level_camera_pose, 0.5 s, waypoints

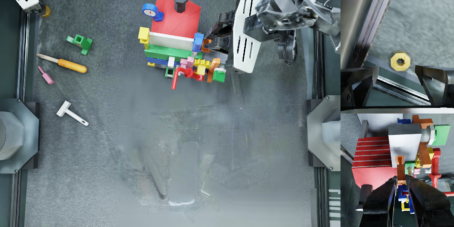R 78 507 189, -49 87 8, -18 -1 -98, 11. L -386 676 369, -1 100 -1, 45 0 -89, 54. Camera 719, -1 100 8, 100 1 0
R519627297451587508482499402011 L404669342499600499545500411054

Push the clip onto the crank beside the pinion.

R519628297451587508483499401000 L404669342499600499545499411054
